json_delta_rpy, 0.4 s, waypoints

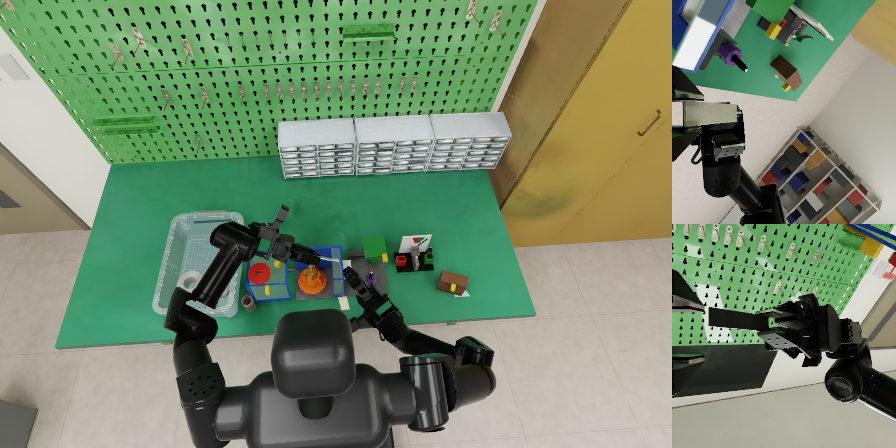R 425 -110 261, 62 58 53, -66 1 75, 33. L 472 -8 285, -26 -91 -33, -75 -2 66, 18. Camera -109 -39 1425, 53 -3 -85, -8 -100 -1

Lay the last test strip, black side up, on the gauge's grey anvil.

{"right": {"position": {"x": 2.9, "y": -0.9, "z": 0.0}, "rotation": {"roll": -0.3, "pitch": 0.3, "yaw": -0.4}, "grip": 0.32}, "left": {"position": {"x": -8.3, "y": -4.4, "z": 4.9}, "rotation": {"roll": -8.2, "pitch": 7.4, "yaw": 6.3}, "grip": 0.04}}
